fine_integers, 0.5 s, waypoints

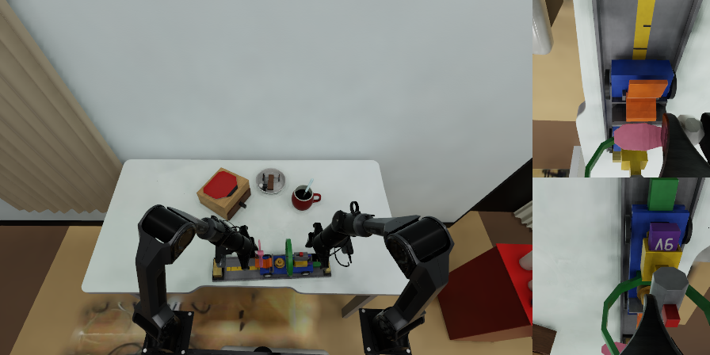R 220 -119 144, -1 33 -94, -100 -6 -1, 43. L 235 70 104, 5 -42 -91, 100 7 3, 18. Camera -110 18 1065, 57 1 -82, 0 -100 -1
22013,-11890,14401,-21024,19711,3441,4345,23548,6983,10383,19004,20310,-3875,1820

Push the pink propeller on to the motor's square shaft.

22043,-11589,14591,-20880,19800,3690,4412,21786,221,10684,18217,20172,-7753,0
